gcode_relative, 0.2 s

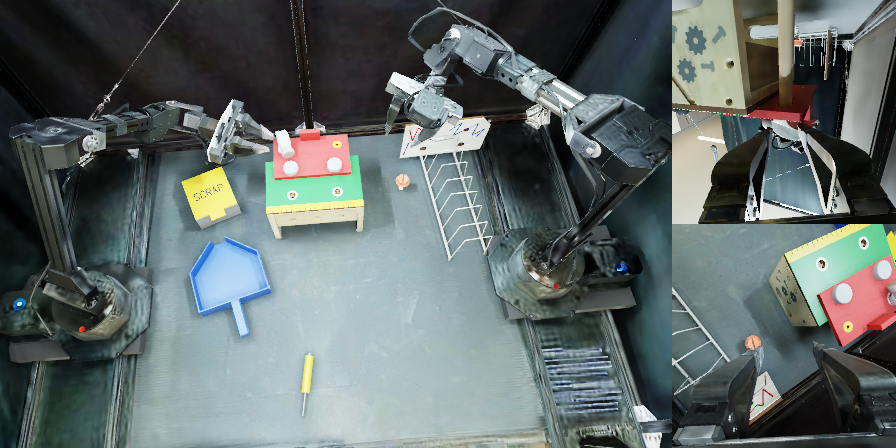R 255 -187 216, -29 42 -86, 44 86 27, 50. L 311 92 154, -33 -93 -17, 94 -33 -3, 25. Camera -287 -20 983, 42 -2 -91, -9 -100 -2

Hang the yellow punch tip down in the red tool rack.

T1 G91 G1 X0.0 Y0.0 Z0.0 A0.0 B0.0 C0.0 S49.7
T2 G91 G1 X3.2 Y7.0 Z2.2 A0.0 B0.0 C0.0 S26.0
